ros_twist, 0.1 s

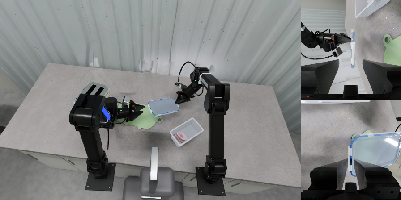R 415 -125 117, -26 58 -77, -31 70 64, 13. L 322 82 172, 39 -88 -25, -10 23 -97, 46. Camera -169 36 984, 57 0 -82, 4 -100 2

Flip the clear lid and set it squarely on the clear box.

right_twist: {linear: {x: 0.000, y: 0.000, z: 0.000}, angular: {x: 0.00, y: 0.00, z: 0.00}}
right_gripper: {position: 0.000}
left_twist: {linear: {x: 0.022, y: -0.093, z: -0.049}, angular: {x: 0.00, y: 0.03, z: -0.03}}
left_gripper: {position: 0.045}
